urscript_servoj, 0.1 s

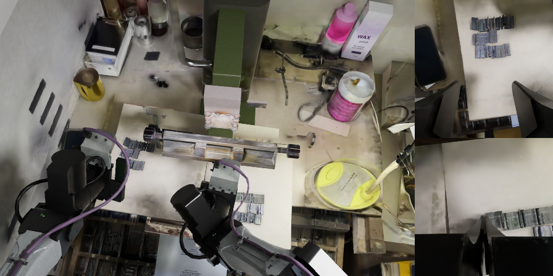R joints 48 90 32 6 46 40, 284 -70 23, 82 -15 -55, -16 -99 4, 0. L joints -5 58 26 -7 6 4, 287 194 84, 77 -16 -61, -20 -98 0, 69. Camera 9 -44 901, 43 2 -90, 9 -100 2
servoj([0.8388, 1.5686, 0.5604, 0.1046, 0.7993, 0.6931]) # right
rq_move(255) # right
servoj([-0.0828, 1.0042, 0.4574, -0.1171, 0.0975, 0.0741]) # left
rq_move(51) # left

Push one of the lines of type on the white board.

servoj([0.8436, 1.4707, 0.6063, -0.0246, 0.7729, 0.6967]) # right
